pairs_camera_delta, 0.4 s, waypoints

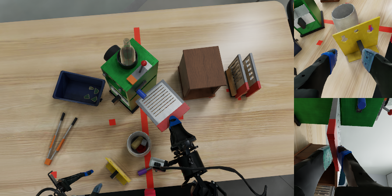R 66 57 684, -36 -88 32, -5 -32 -95, 6. L -138 215 684, 70 -49 52, 53 85 8, 37. Camera 813, 0 -26 -96

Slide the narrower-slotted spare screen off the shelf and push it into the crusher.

R: position x=-1 y=-2 z=-2 rotation rx=+0.6 ry=+0.0 rz=-0.3 grip=-6 | L: position x=+13 y=+15 z=+22 rotation rx=-11.2 ry=+1.0 rz=-9.1 grip=-1
